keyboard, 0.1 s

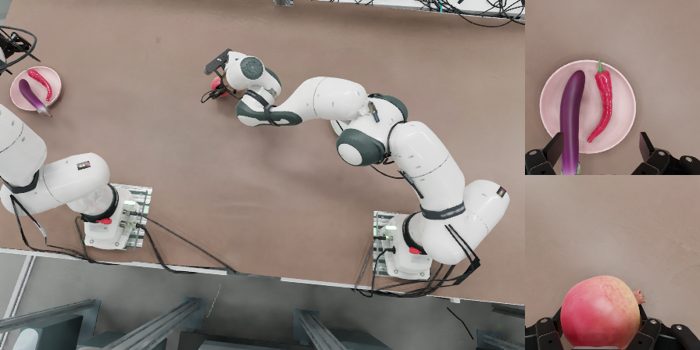R -158 1111 667, -39 86 33, 71 5 70, 77. L -869 989 684, -1 100 2, 69 -1 72, 89. Camera 1136, 1 96 26, 100 -1 0

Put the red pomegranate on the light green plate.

R> d3 r18 s1 x40
